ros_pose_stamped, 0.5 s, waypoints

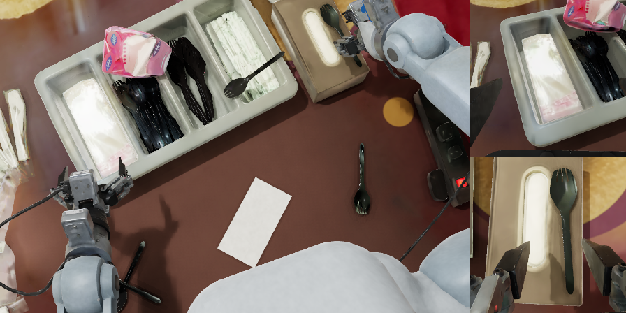R 520 -374 140, 44 9 -89, 17 -99 -1, 51. L 420 200 226, 79 -15 -59, -17 -98 2, 101. Camera 96 30 1449, 19 -7 -98, -34 -94 0
right_pose: {position: {x: 0.5198, y: -0.3742, z: 0.1397}, orientation: {x: -0.970, y: -0.079, z: -0.229, w: 0.025}}
right_gripper: {position: 0.0508}
left_pose: {position: {x: 0.4199, y: 0.2003, z: 0.2265}, orientation: {x: 0.888, y: -0.073, z: 0.451, w: 0.048}}
left_gripper: {position: 0.1014}

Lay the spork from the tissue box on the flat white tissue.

right_pose: {position: {x: 0.5334, y: -0.3897, z: 0.1337}, orientation: {x: -0.972, y: -0.080, z: -0.222, w: 0.019}}
right_gripper: {position: 0.0505}
